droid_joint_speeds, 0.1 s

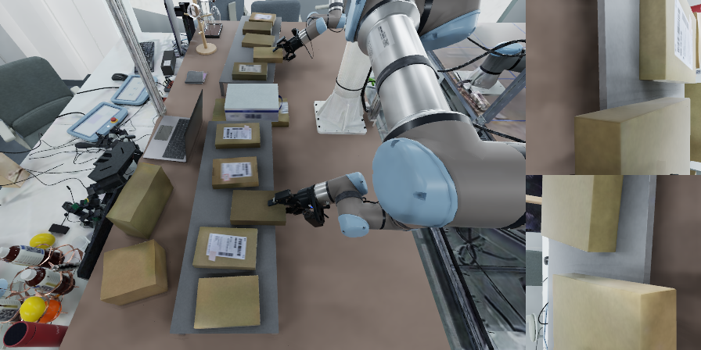R joints 0 -114 116 -46 35 179, 343 -441 112, 82 3 -58, -58 -1 -82, 74. L joints 0 -53 -103 -158 -34 -182, 348 634 116, 82 1 -57, 57 1 82, 78. Camera 376 1055 918, 2 -58 -81, -100 -3 0

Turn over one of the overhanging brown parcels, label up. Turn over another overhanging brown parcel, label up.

[0.12, -0.23, 0.42, -0.11, 0.08, -0.14, 0.63, -0.23, 0.28, -0.34, -0.19, -0.16, 0.29, 0.59]
